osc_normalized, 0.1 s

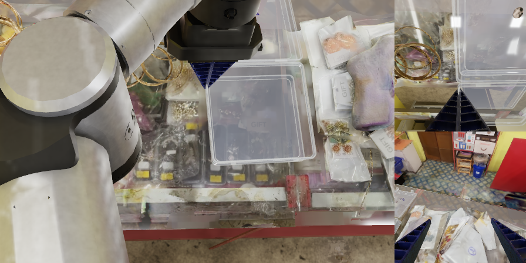R 442 -320 247, 79 21 -58, 26 -97 1, 103. L 412 105 35, -20 0 -98, 5 -100 -1, 2. Camera 142 204 704, 28 -12 -95, -3 -99 12

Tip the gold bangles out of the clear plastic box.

[0.000, 0.000, 0.000, 0.000, 0.000, 0.000, -1.00, -0.004, 0.003, -0.005, 0.000, 0.000, 0.000, 0.66]
